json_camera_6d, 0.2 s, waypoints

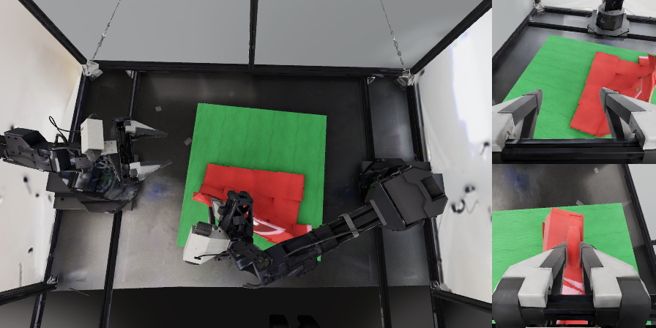R -76 94 668, -50 -43 75, 31 -90 -31, 12. L -190 -36 670, 92 -10 39, 20 95 -23, 60. Camera 962, 1 -23 -97
{"right": {"position": [-0.076, 0.094, 0.668], "rotation": [-0.807, -0.078, -0.585, 0.312, -0.898, -0.311], "gripper": 0.012}, "left": {"position": [-0.190, -0.036, 0.670], "rotation": [0.344, -0.285, -0.895, 0.201, 0.953, -0.226], "gripper": 0.060}}

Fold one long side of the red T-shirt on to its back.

{"right": {"position": [-0.058, 0.043, 0.624], "rotation": [-0.804, -0.103, -0.585, 0.324, -0.901, -0.288], "gripper": 0.000}, "left": {"position": [-0.190, -0.037, 0.670], "rotation": [0.344, -0.286, -0.894, 0.193, 0.954, -0.230], "gripper": 0.060}}
